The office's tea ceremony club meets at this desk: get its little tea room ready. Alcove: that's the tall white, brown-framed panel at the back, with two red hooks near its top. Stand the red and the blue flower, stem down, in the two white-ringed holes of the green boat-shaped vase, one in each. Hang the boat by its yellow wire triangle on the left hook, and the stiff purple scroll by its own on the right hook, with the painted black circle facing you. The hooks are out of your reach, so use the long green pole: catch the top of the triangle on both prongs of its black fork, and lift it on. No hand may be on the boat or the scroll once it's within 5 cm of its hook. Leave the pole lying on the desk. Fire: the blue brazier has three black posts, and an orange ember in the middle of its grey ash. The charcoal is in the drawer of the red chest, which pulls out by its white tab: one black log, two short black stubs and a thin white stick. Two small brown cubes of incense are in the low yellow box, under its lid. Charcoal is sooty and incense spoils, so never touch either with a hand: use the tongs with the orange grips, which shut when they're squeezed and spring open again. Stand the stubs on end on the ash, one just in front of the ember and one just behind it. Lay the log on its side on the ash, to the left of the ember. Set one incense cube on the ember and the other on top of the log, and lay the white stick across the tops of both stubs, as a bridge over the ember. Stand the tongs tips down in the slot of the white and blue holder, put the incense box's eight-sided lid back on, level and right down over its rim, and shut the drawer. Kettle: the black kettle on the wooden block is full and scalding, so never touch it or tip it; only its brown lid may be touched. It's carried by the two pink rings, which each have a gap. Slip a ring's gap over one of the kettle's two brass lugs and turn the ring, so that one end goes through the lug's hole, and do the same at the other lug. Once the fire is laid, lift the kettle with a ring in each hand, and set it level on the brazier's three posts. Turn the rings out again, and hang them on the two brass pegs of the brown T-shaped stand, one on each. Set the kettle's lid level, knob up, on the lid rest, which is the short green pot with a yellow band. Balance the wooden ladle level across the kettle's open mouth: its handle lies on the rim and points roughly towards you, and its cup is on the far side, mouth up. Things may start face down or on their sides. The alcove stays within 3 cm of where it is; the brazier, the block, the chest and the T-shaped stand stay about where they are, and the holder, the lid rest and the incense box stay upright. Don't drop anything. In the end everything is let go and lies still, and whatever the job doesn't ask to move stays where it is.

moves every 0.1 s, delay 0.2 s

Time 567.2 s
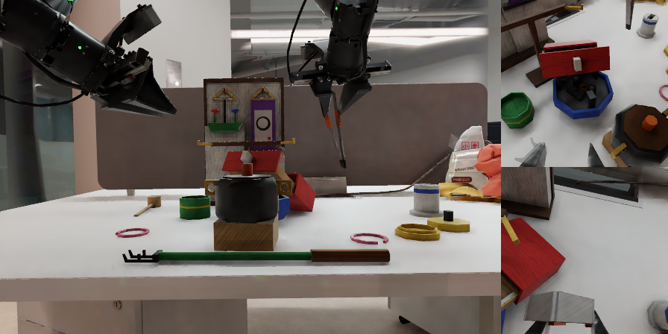C502 R540479396500568573599490509026 L470481363564542564570501429028

R531499505502497504490
R528499504502496504490
R530499504502497504490
R531499505502496504490
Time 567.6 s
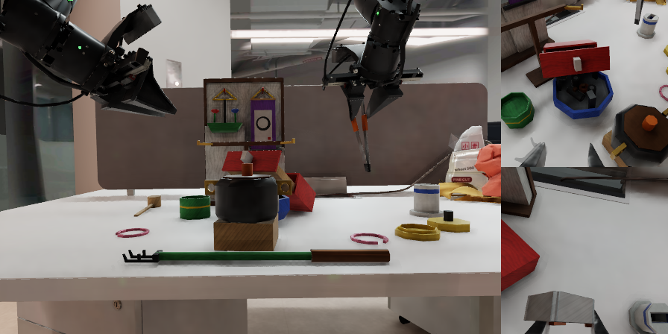C502 R553481398496568573599494510026 L470481363564542564570501429028

R529499504502496503490
R530500504502497503490
R529501504502497504490
R526502504502496504490
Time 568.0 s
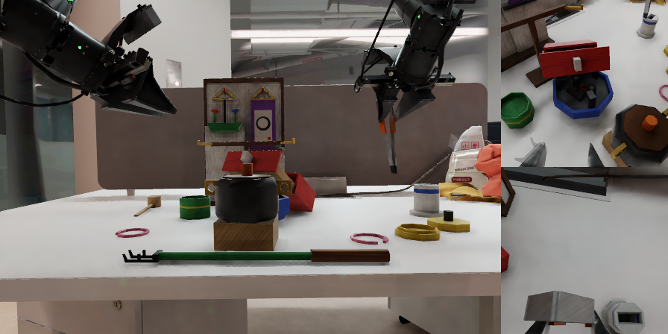C502 R567482399493567574599498511026 L470481363564542564570501429028

R516503503501497503490
R512503502501497502490
R510501502501496502490
R511500503501497502490
